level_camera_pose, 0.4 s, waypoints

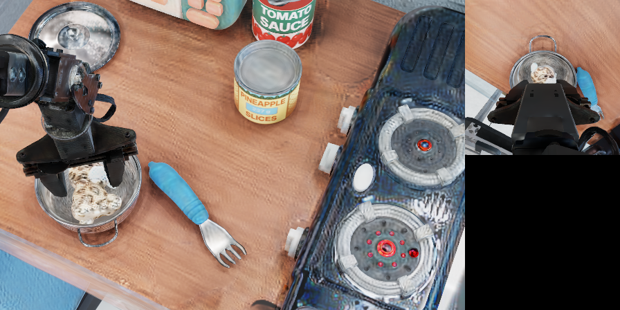R -135 624 311, -1 100 0, 97 1 23, 39. Camera 666, 0 88 47, 100 0 0
R466656328499600500597501523039

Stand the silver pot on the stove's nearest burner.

R458651327499600500597501523024
